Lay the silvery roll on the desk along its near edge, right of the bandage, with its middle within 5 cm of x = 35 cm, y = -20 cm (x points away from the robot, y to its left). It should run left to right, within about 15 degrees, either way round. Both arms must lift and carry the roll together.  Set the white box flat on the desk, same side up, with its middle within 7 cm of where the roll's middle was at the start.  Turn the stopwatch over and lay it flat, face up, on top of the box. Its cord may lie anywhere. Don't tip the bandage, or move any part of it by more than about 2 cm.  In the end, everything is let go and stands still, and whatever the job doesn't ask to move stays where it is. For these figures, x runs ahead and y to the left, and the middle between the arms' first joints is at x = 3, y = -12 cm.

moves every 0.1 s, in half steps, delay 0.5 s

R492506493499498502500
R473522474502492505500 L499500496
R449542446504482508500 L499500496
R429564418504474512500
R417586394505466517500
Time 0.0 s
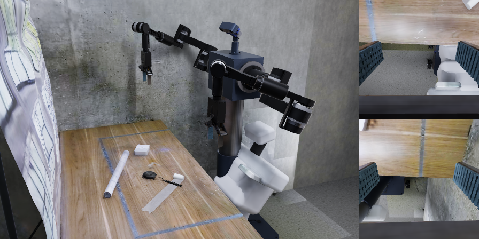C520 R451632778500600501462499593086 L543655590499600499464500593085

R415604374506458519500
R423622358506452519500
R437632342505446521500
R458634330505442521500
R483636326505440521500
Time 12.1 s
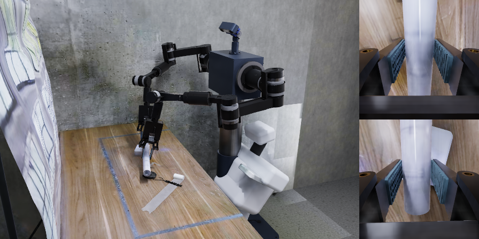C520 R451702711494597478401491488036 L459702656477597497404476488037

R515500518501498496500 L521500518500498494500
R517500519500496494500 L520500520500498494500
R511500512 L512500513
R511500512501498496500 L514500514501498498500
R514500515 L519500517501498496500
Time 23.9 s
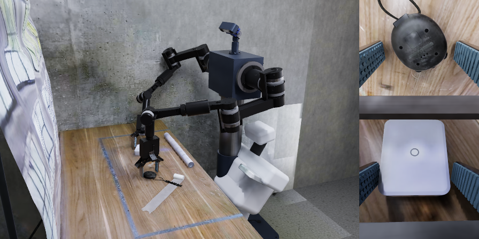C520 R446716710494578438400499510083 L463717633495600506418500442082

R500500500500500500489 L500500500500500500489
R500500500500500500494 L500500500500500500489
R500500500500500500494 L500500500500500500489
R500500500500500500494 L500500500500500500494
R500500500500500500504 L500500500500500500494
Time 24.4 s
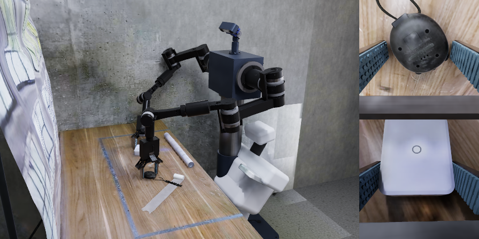C520 R446717709494578438400499509076 L463718633495600506418500442074

R500488500 L500490500500500500494
R500478500 L500478500500500500504
R500474500 L500472500
R500472500 L500472500
R497484501 L501486498
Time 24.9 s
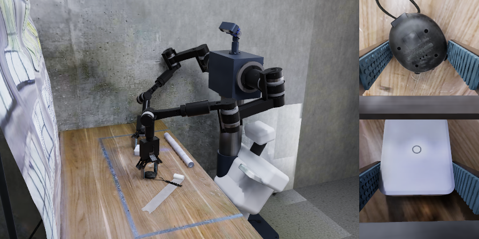C520 R446717709494578438400500509076 L463718633495600506418500442068

R497482501 L499484497
R500476500 L500474500
R500484500 L500484500
R500484500 L498484499
R500476500 L500476500
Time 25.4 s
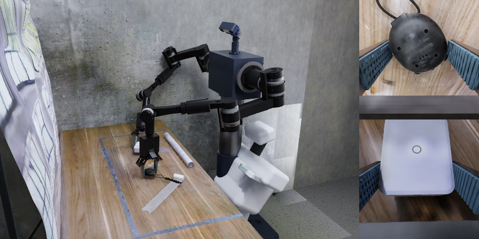C520 R446711709494578437401500510076 L463713633495600506418499442068

R498484499 L500484500
R497494501 L500496500
R499500502 L500500500
hold
hold
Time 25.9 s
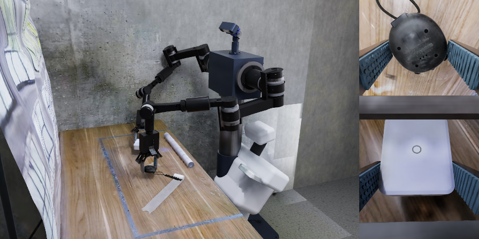C520 R446706709494578437400500510076 L463708633495600506418500442068

hold
L500498500503498499500
L502494501508492501500
L504488501515482501500
L506482500523472502500
L508472501529466502500
L513460498536458500500
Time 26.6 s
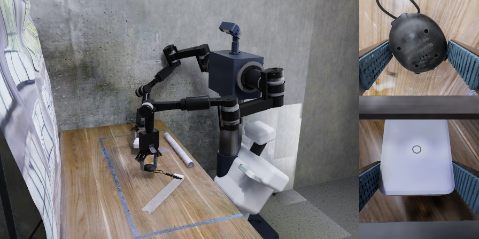C520 R446705709493578437400500510076 L464707634496600507419500442068

L520446498541454498500
L524432498546450495500
L526420499549448494500
L530408494549446492500
L534398495551448488500
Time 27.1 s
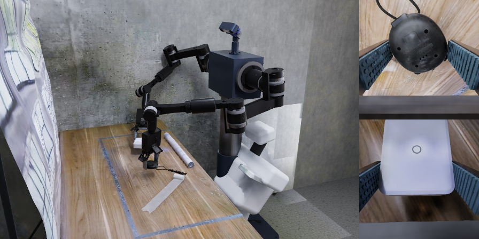C520 R446705709493578438400500510076 L466702634492597524435513425068

L534392495551450486500
L534390495551452486500
L533392491547458487500
L529400485543462488500
L527412490538468488500
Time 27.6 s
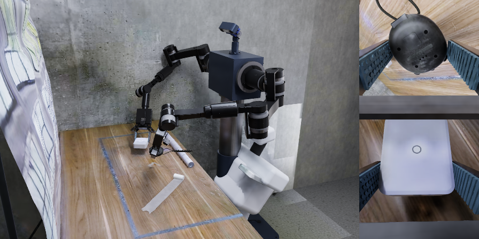C520 R446705709493578438401500510076 L474678636476577559481556419068

L522426491533474491500
L515446493524482493500
L508468494514490496500
L502488494505496498500
L499498496
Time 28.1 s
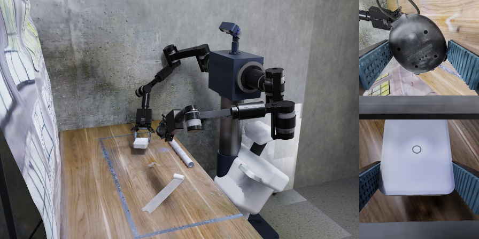C520 R446705709493578438401500510076 L482651635459552575517585450068

hold
hold
hold
R498502495
R485506482500504500500
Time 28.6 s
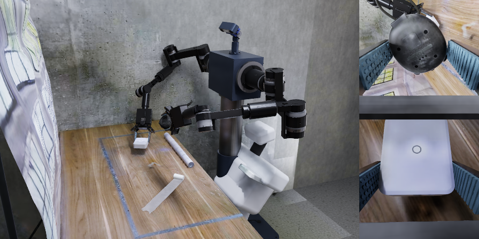C520 R446705709493578438401500510076 L484643635454545577524589462068

R472512465500510500500
R464516445500512500500
R458520426499514502500
R457518413499514502500
R463514402499516502500
R465512394499518502500
R477506390497516503500
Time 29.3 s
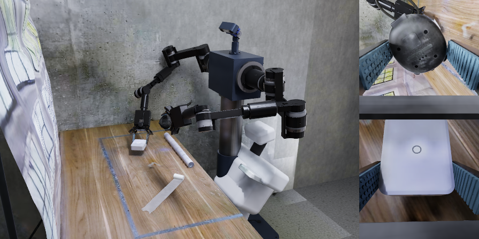C520 R441708703490578438401501516076 L484643634454545577524589462068

R487500387495516502500
R496494392495516502500
R506490400495514502500
R512488413495510502500
R513486428495510502500
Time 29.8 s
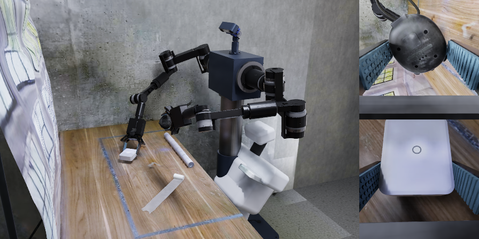C520 R430712678479577440406500533076 L484643634454545577524589462068

R511490451496508501500
R511492468
R507496486
R501498496
hold
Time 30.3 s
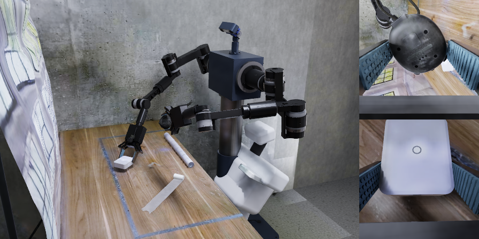C520 R430710654469574440411500546076 L484643634454545577524589462068

hold
hold
R500510500
R502520501
R503524499
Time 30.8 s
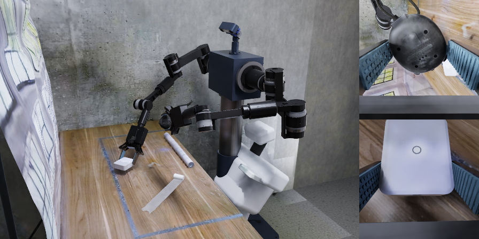C520 R431709651468573440412500547076 L484643634454545577524589462068

R501522498
R503520499
R503518499
R500514500
R500510500
R501504498499500502514
R502502501500500500508
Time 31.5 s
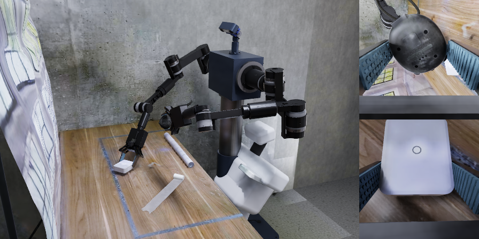C520 R430714651468573440412500547076 L484643634454545577524589462068

R500502500500500500507
hold
hold
hold
hold
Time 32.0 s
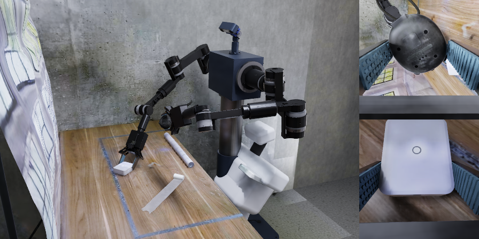C520 R431716650467573439412500547079 L484643634454545577524589462068

R500490500
R500478500
R499472502
R497472501
R497484501
R497484501
R497476501
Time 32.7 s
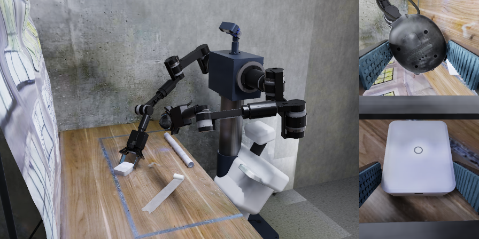C520 R431714650468573439412500547081 L484643634454545577524589462068

R498480499
R500482500
R500476500
R497482501
R497494501
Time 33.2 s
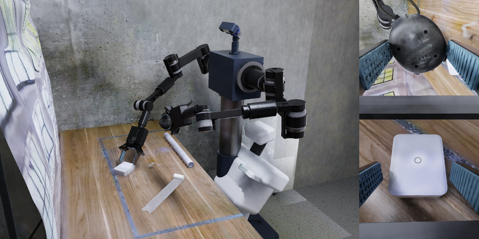C520 R431708650468573439412500547081 L484643634454545577524589462068

R499500502
R500502500
hold
hold
hold
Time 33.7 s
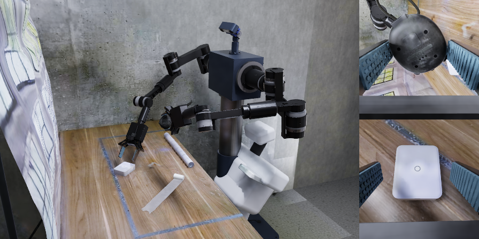C520 R431704650468573439412500547081 L484643634454545577524589462068

hold
R503498497499502497500
R511492493495506490500
R524484487488512481500
R535476480481518470500
R542468477477522462500
R552458474472526452500
R558450474473528446500
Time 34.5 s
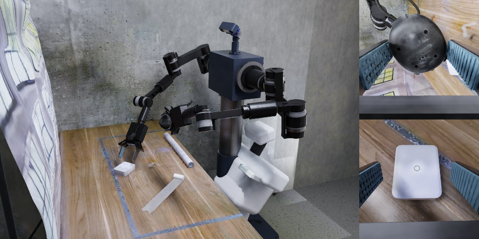C520 R431704650469573439413503549081 L484643634454545577524589462068

R564440476471532439500
R565434478471532432500
R566428481472532429500
R569418484474532423500
R565416489477530422500
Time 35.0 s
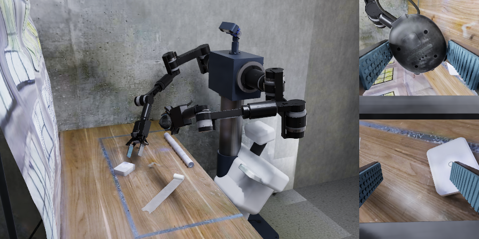C520 R445694643482568429436547561081 L484643634454545577524589462068

R561414496481528421500
R559414500484526420500
R554414502485524423500
R549420507488520426500
R541426510491516431500
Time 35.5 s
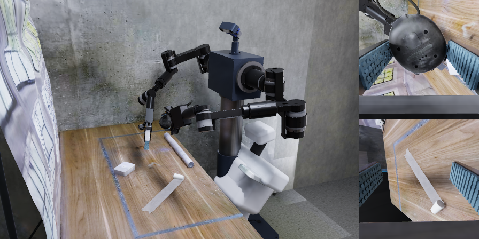C520 R464674638501553415505585553081 L484643634454545577524589462068

R536434511492514438500
R530442511495512447500
R523454508496508458500
R514466507498506470500
R507482505500504481500
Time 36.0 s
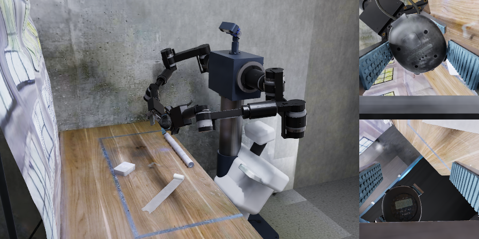C520 R478654638514537408566566536081 L484643634454545577524589462068

R502494501
hold
hold
hold
hold
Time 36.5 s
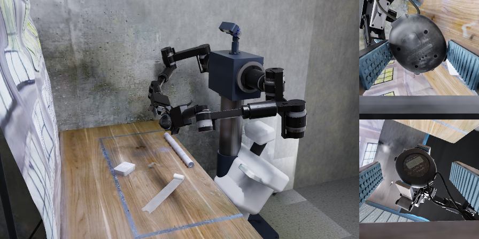C520 R485641640519527405590533527081 L484643634454545577524589462068

R501504490495502507500
R505506480493506513500
R506508477494508511500
R504506476493506513500
R504506476495504509500
R505506474495504507500
R504506476
R504506478
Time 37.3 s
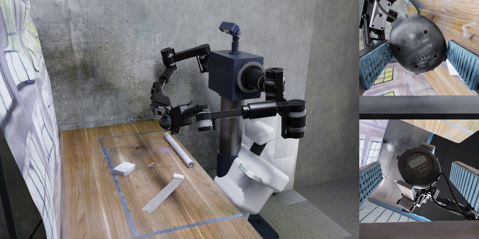C520 R484642637513524404589540522081 L484643634454545577524589462068

R503502484
R502502488
R500502494500500500494
R501500498500500500494
R501500498500500500494
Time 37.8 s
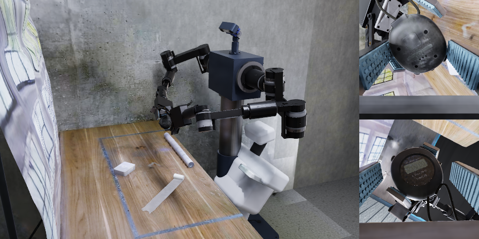C520 R486643631510522403587546519081 L484643634454545577524589462068

R500500500500500500489
R502500501500500500489
R500500500500500500489
R500500500500500500489
R500500500500500500494
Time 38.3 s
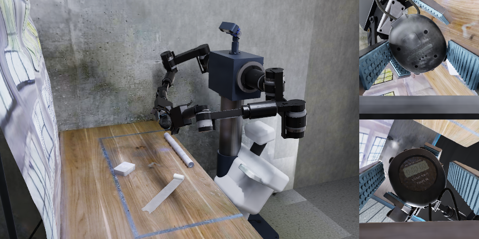C520 R486643629510521403587546519076 L484643634454545577524589462068

R500500500500500500494
R500500500500500500494 L500500500500500500517
R500500500500500500504 L500500500500500500517
L500500500500500500514
L500500500500500500506
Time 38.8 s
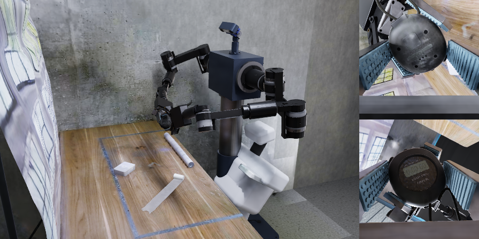C520 R486643629510521403587546519065 L484643634454545577524589462068

hold
hold
hold
R499498510 L505496493
R498496518 L507490486
